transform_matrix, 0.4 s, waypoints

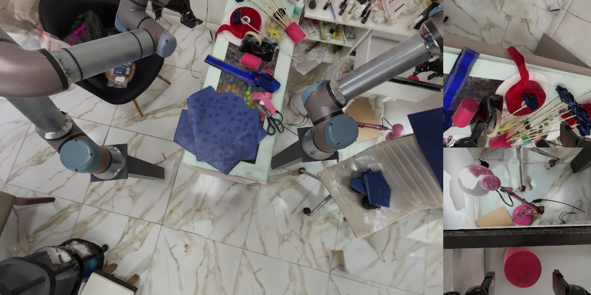R 305 -1078 -44, 0 1 -100, 34 94 1, 70. L 535 2 241, 25 -61 -75, 96 5 28, 88. Camera -165 -27 1014, 18 -1 -98, -9 -100 -1
right matrix: -0.939 0.344 0.001 0.305 0.344 0.939 0.006 -1.078 0.001 0.006 -1.000 -0.044; gripper: 0.070
left matrix: 0.130 0.960 0.248 0.535 0.790 0.051 -0.612 0.002 -0.600 0.275 -0.751 0.241; gripper: 0.088

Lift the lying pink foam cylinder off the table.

right matrix: -0.939 0.344 0.002 0.305 0.344 0.939 0.005 -1.078 0.000 0.005 -1.000 -0.044
left matrix: 0.585 0.810 0.050 0.455 0.574 -0.370 -0.731 -0.146 -0.573 0.456 -0.681 0.121
